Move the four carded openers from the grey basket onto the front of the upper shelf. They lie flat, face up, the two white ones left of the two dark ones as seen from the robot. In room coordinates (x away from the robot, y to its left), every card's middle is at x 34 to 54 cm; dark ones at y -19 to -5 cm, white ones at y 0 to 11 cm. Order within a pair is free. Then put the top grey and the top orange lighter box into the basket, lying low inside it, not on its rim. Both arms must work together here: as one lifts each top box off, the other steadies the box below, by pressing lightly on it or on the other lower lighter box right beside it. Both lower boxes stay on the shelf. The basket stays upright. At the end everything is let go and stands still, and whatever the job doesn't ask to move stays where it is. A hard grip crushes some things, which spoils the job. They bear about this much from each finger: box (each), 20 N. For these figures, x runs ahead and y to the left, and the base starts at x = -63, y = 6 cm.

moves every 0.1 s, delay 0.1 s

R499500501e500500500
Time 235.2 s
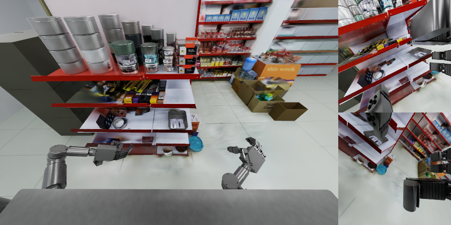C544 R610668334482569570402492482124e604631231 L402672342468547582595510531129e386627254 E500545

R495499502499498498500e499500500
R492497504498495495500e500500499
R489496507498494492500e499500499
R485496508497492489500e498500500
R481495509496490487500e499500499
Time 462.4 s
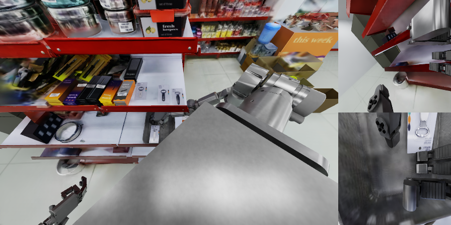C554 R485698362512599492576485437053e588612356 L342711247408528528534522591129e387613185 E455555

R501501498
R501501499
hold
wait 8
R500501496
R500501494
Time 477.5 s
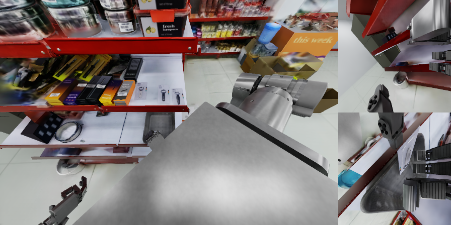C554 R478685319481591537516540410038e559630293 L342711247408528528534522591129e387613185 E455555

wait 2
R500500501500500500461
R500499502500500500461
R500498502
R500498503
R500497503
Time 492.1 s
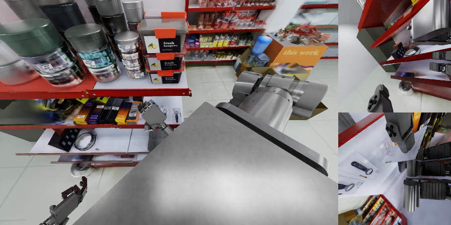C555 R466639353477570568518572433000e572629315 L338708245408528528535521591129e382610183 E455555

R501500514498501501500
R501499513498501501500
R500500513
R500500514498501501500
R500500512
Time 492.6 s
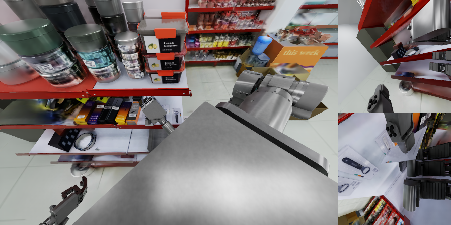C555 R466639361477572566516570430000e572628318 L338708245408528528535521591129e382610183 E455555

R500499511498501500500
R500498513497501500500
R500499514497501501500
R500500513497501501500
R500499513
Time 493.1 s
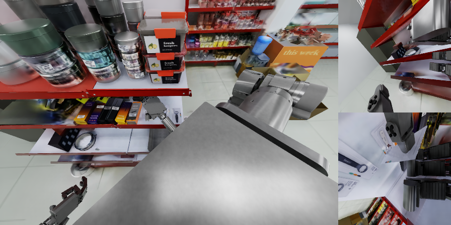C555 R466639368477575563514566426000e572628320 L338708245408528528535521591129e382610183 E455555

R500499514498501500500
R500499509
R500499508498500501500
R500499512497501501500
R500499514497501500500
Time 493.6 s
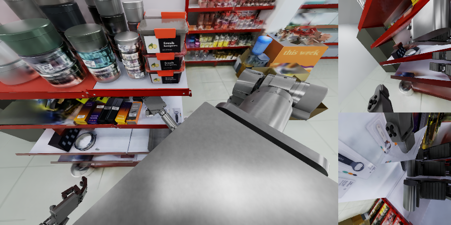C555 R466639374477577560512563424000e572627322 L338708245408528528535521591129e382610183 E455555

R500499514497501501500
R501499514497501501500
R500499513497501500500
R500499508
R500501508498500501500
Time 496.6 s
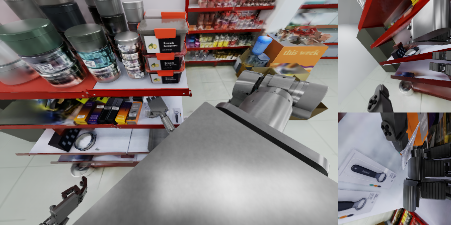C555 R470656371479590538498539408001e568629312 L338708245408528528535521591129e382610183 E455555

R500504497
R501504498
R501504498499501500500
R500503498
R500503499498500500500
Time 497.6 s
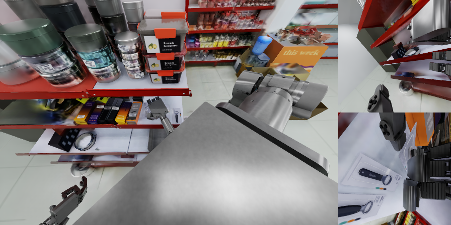C555 R470659369479591535496535406002e567629310 L338708245408528528535521591129e382610183 E455555

R501502499
R501502499499500501500
R500502499
R500502499
R501503499499501500500
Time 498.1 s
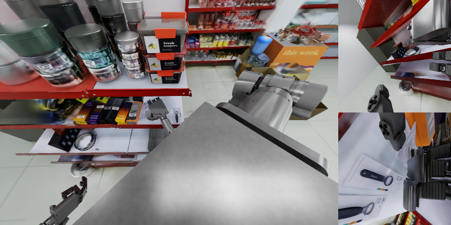C555 R471660369479591534496534406003e567629309 L338708245408528528535521591129e382610183 E455555

R500502499
R500501499
hold
hold
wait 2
R501502503499500499540
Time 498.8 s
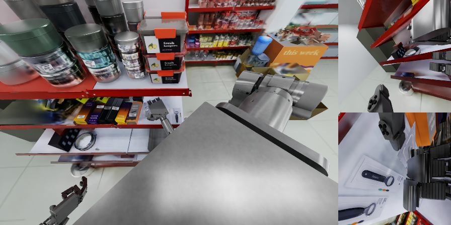C555 R471661368479592534495534406003e566629309 L338708245408528528535521591129e382610183 E455555

R502503507498500499540
R501506505498501500521
R500509501499501500507
R500510499499501500500
R500510498498501500500
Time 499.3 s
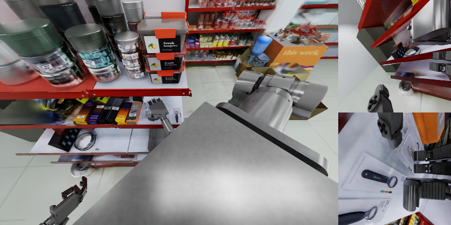C555 R471665370480593530494530405042e566629309 L338708245408528528535521591129e382610183 E455555

R501508497498502500500
R501507496497502501500
R500505492495501500500
R500502488495501500500
R499501491496500500500
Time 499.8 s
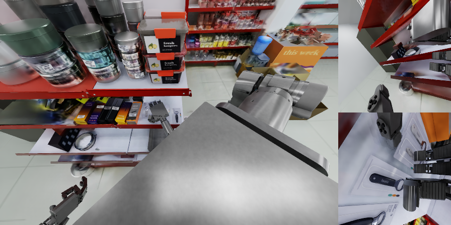C555 R472669367481595525491524403044e564629307 L338708245408528528535521591129e382610183 E455555

R500500491495500500500
R500500488493500500500
R500501490495500500500
R500497491495500500500
R500492490494500500500
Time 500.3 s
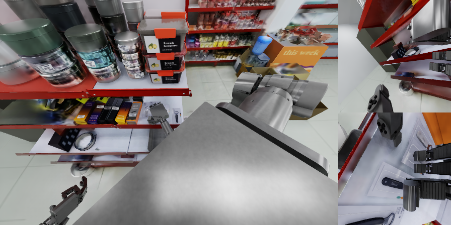C555 R472670362481597516491514401044e566629302 L338708245408528528535521591129e382610183 E455555

R500489494498498501500
R500487499502497500500
R500486500503497500500
R500485500503497500500
R500485500504496500500
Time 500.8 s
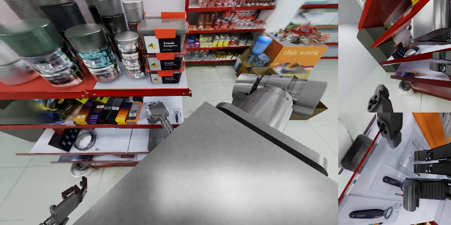C555 R472664360481597514495513401044e570630301 L338708245408528528535521591129e382610183 E455555

R500486500504496500500
R500489500503497500500
R499494500
R500498500
hold
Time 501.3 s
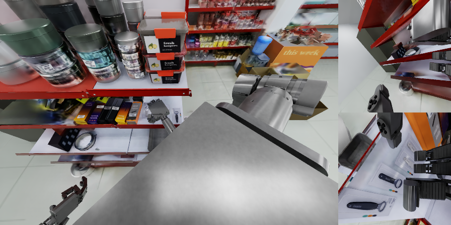C555 R472659360480596517500517402044e573630303 L338708245408528528535521591129e382610183 E455555

hold
R499499502500499500500e500500502
R495500505500495500500e503500509
R490501508499490500500e508499518
R487500510498486499500e511498526
R486497511498483499500e514496532
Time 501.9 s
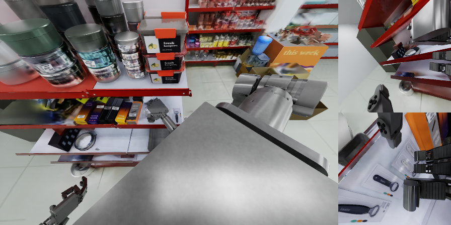C555 R469659361478597513511516402044e576629308 L338708245408528528535521591129e382610183 E455555

R487495510498481499500e516493537
R489492507497480498500e516490539
R492488504497480498500e516487539
R496486501497480498500e516485536
R500486499498482497500e514484532
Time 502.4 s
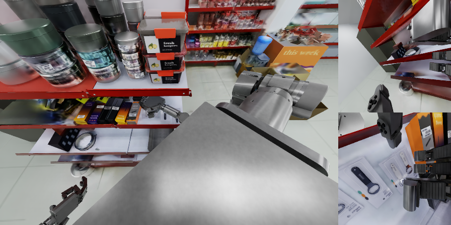C555 R463655365478598499546509412044e584625327 L338708245408528528535521591129e382610183 E455555

R502487497499485497500e511485527
R502489496499488498500e508488520
R502493498499493499500e505493512
R501497500e502497504
hold
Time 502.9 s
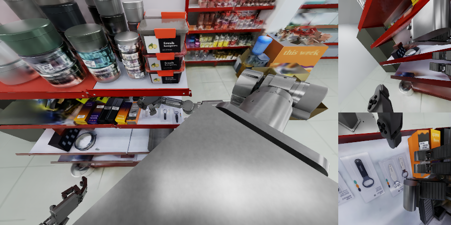C555 R463650363483598491564505423044e588619338 L338708245408528528535521591129e382610183 E455555

hold
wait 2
R497499503e496502497
R491499509502500499500e487507491
R483498515503500499500e475511484
R477498516502499499500e465513478
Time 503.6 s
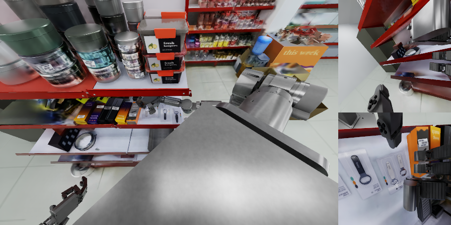C555 R461650367484599494564506424044e584621335 L338708245408528528535521591129e382610183 E455555

R474499512501497499500e458512475
R473500503496496500500e455508473
R476502497498495500500e459504476
R479500491496495501500e466501480
R487499491496497501500e479499488
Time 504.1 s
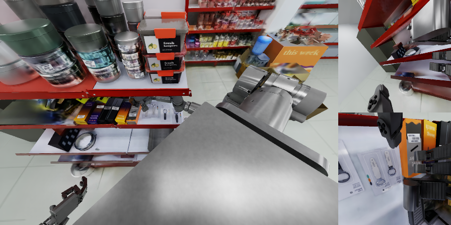C555 R448651370486599493569504428044e564626323 L338708245408528528535521591129e382610183 E455555

R495499497e492499495
hold
hold
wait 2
L503499504501499499500e500500501
L512496517505498496500e502500504
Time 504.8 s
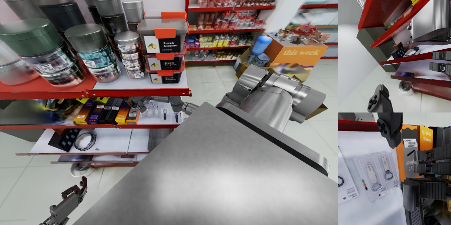C555 R446650368485598490571503429044e559625320 L338708245408529528535521591129e382610183 E455555

L523491533510495491500e503500507
L534486546513492486500e504499510
L542481555516491482500e506499514
L548476560517489479500e511501518
L556471563518487475500e509498519
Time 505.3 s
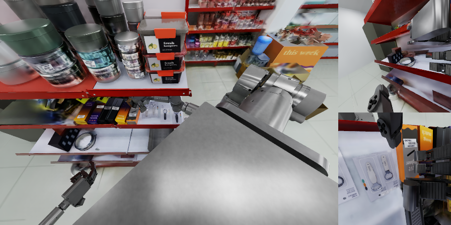C555 R446650368485598490571503429044e559625320 L354700268414544525524492597129e384609188 E455555

L558467561517487471500e509497519
L561464558515487469500e509496520
L565463553512487467500e509495520
L568463545510489465500e510495520
L570464538507491466500e511495520
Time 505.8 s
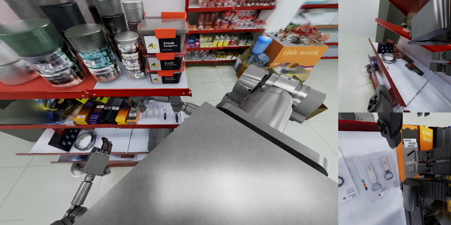C555 R446650368485598490571503429044e559625320 L389682298446580524485463592129e389608198 E455555

L571466531504493467500e511494519
L569468523502495469500e510494517
L565471516500497472500e509494515
L558474510498499475500e507494513
L549478506498500480500e505494510
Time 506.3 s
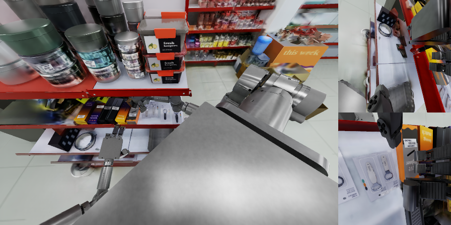C555 R446650368485598490571503429044e559625320 L426665311497597524456477587129e395605207 E455555

L536483503498501486500e505496508
L521490501499501492500e502497504
L507496500e501499501
L502499500
hold
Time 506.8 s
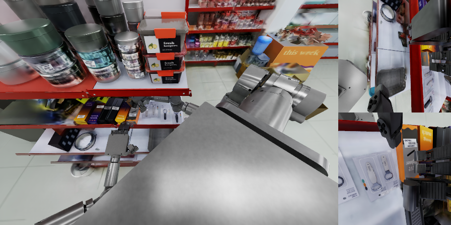C555 R446650368485598490571503429044e559625321 L439659313515596522454487588129e397604210 E455555

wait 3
R499504497499497497540
R498507494499495493540
R499508495500495492519
R499508495500494492506
R499509498500497495500
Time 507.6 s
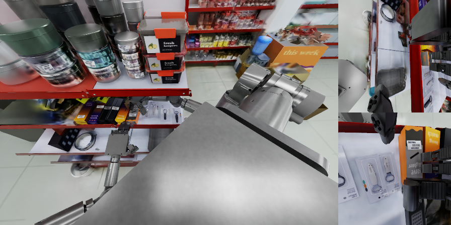C555 R445653366495599486575495434083e559624327 L439658313515596522454487588129e397604210 E455555

R500509501
R500505499
R500502500
R501502501
R503501502
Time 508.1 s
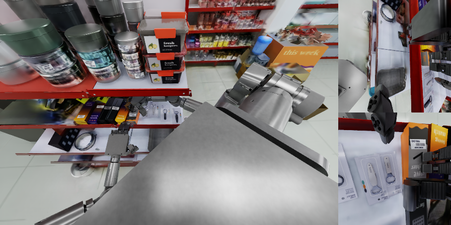C555 R445656366498599487576493435084e558623328 L439658313515596522454487588129e397604210 E455555

R505501504
R506500504
R504500502
R504501503
R504500503
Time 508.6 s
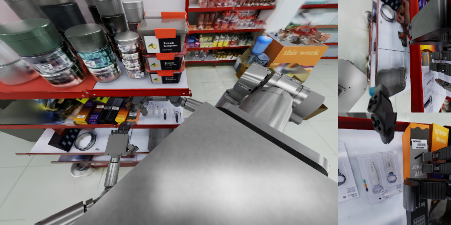C555 R447656367497599486576493435086e560623329 L439658313515596522454487588129e397604210 E455555

R504500503
R504501503
R504500503
R503500502
R502500502
